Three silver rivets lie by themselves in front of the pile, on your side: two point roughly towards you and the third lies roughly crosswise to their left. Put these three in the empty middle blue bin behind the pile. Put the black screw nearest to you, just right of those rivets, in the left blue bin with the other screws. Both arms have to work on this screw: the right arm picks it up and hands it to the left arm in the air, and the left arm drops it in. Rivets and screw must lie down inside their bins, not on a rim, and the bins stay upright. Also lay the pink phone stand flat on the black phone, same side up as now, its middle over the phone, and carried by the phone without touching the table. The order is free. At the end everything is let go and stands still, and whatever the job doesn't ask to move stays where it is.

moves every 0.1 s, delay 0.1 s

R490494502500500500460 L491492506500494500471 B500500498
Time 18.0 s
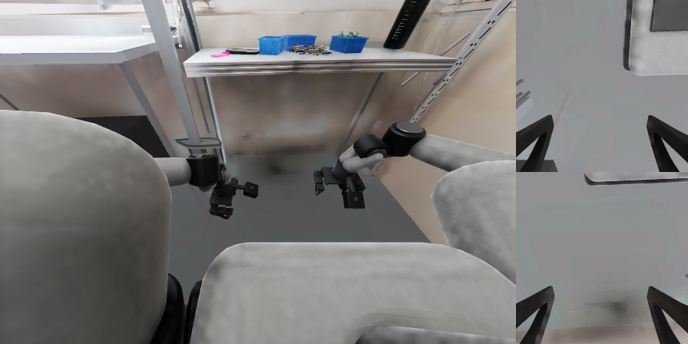C546 R560605320500600501400500504089e620543260 L471617314503600498497498400089e413529264

R478487504500499501460 L481484512500487501471
R465480506500499502460 L470476518501481502484
R462477508500499502470e487504526 L468474518500480501500e501478492
R460475509500499502485e485497529 L466471521501479502500e502477493
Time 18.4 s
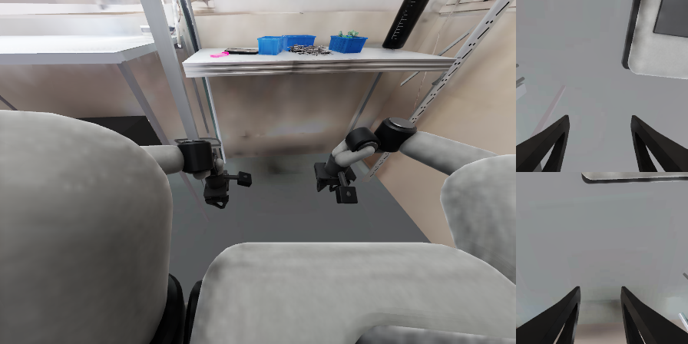C546 R552601321501600501400501503033e617546265 L465611318504600497515496401058e413526263

R462472513 L464469524502478503500
R461473512501499501500 L466469523502479502500
R460476507499497501500e480478529 L466472521501479502500
R468477508e482478524 L471476517501482501500
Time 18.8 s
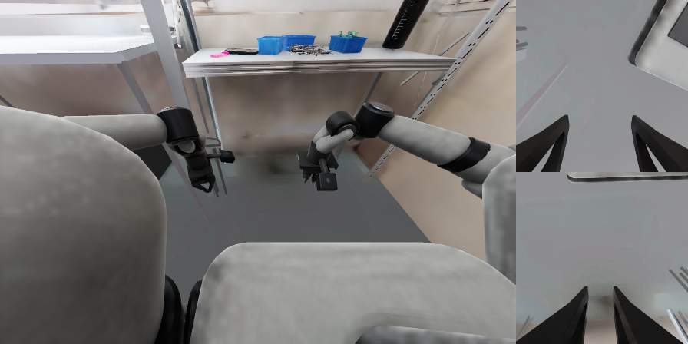C546 R538592325502600500400502502023e611544275 L452599327501600499544498410059e413519261

R472478508 L478480513501486500500
R482488502 L489490505499492500500
R491498497e496496504 L495496502499497500500e503495501
R497500497e499496501 Le503495500
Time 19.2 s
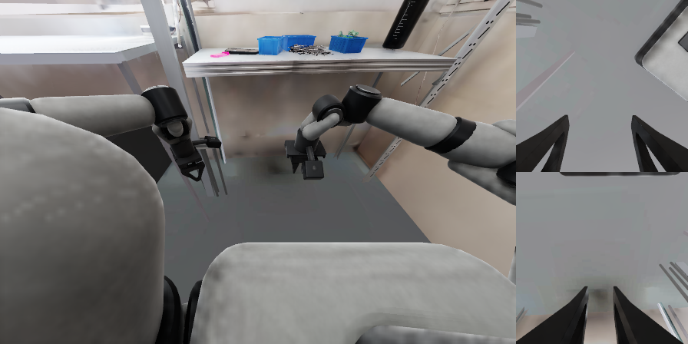C546 R530586327501600502400501500023e606539282 L443593331500600500558500419059e414517261

R498499499 L502498502
R497499500 L502498504
R497499500 L501499503
R497499499 L500499502
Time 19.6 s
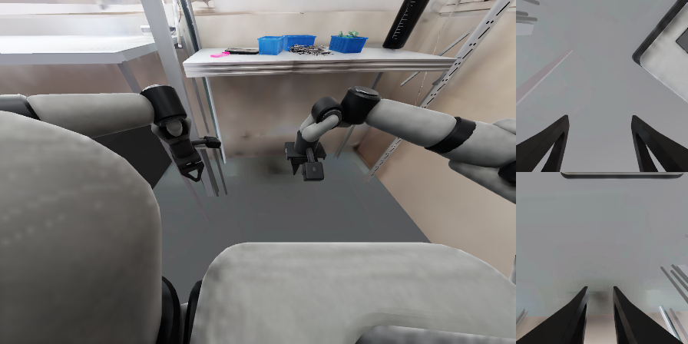C546 R530586327502600501400502500023e606538282 L444593330500600499558499419059e414516260

R498499499
hold
hold
R499493500e500493500 L500493500e500493500
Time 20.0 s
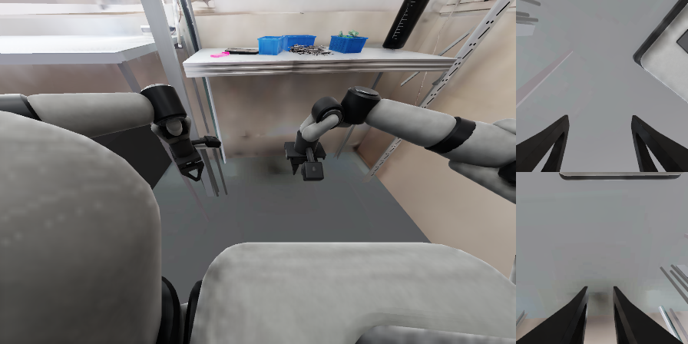C546 R530586327501600500400501501023e606537282 L443592331501600499558499419059e414516260

R499486500e500486500 L500486500e500486500
R501483501e500482500 L501481500e499482501
R501484500e501483500 L502481500e497480503
R502482499e501480500 L502481498e497478504
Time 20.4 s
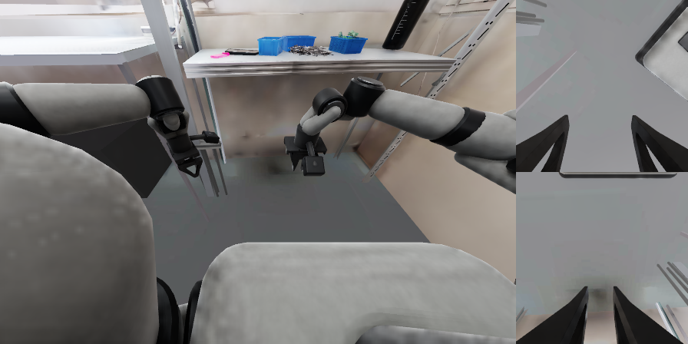C546 R529581327500600501400500500023e606534282 L443588332500600501559501419059e415513260

R502482500e501480500 L501480498e496477504
R501487500e501485500 L501486498e495483504
R501486500e501485500 L500487497e496483504
R501485500e501484500 L500486497e496482503
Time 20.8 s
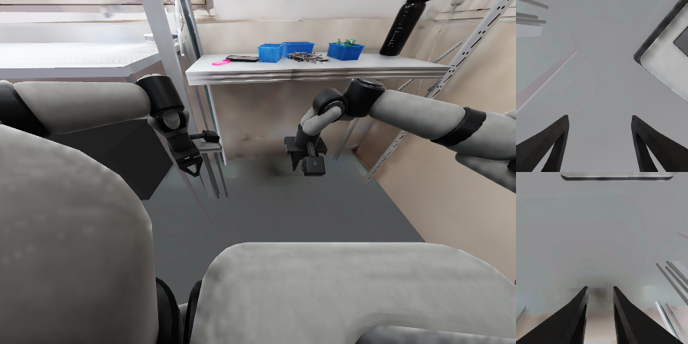C546 R532581333500600501400500500023e608533288 L445588338500600501558500419059e417512266

R501482500e501481500 L501482498e495478504
R501487500e501486500 L501486499e495483504
R501486501e501485501 L500487497e495483504
R501485501e501484500 L499486497e496482503
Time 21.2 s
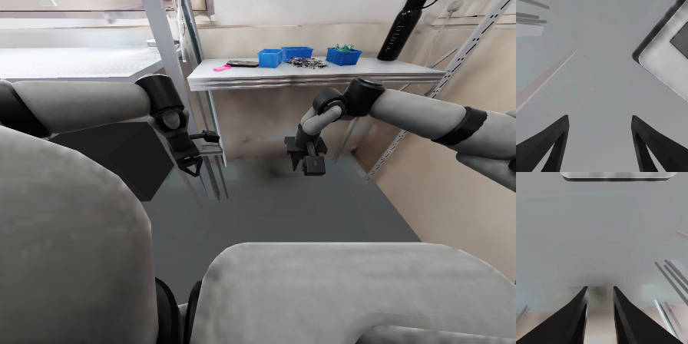C547 R533581330500600500400500499023e610533286 L446587333501600500560500420059e420512261

R501481500e501480500 L500482497e496478503
R501480501e501480500 L500479499e496477503
R501479500e501479501 L499478499e496475503
R501479500e501478500 L499480497e496476503
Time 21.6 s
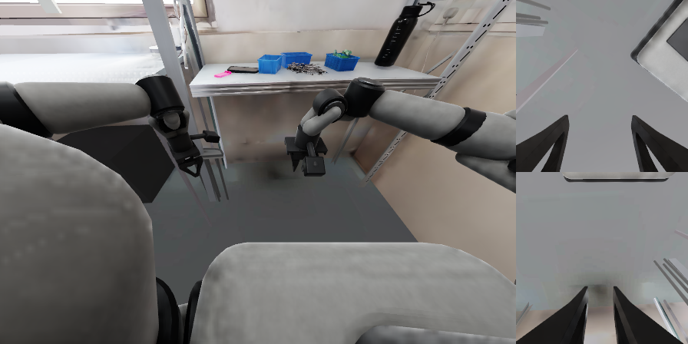C546 R532580331500600500400500501023e608532286 L446587336500600500558500419059e418512265

R501480501e501480501 L500480499e495477504
R501486501e501486501 L500486498e495483504
R501487500e501485500 L499488496e496483503
R502485500e501484500 L500486497e496482503
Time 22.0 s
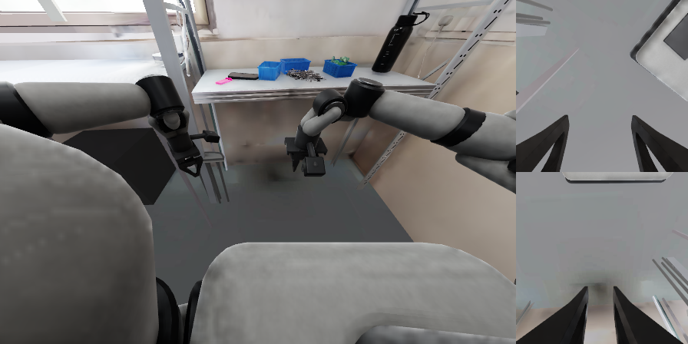C546 R532581329500600500400500501023e608533284 L446588334500600500558500419059e417512263

R501481501e501481501 L500481499e496478504
R501486500e501486501 L500485499e495482504
R501486500e501485501 L500487497e495483504
R501485500e501484500 L499487497e496482504
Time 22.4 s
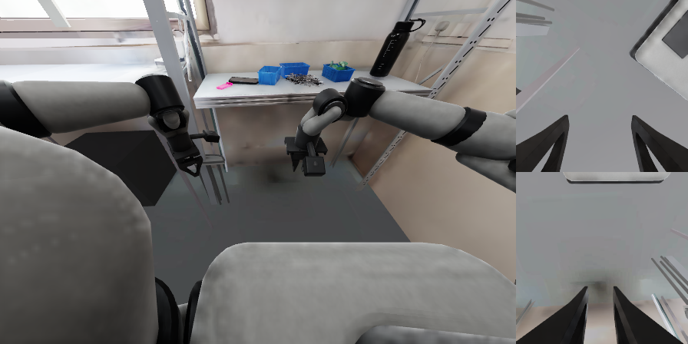C546 R532580331500600500400500501023e608531286 L447585337501600500558500418059e418510265

R501480501e501480500 L500482497e496478503
R501479501e501479501 L499479499e496477503
R501479500e501478500 L499478499e496476503
R501479500e501478500 L499481496e496476503
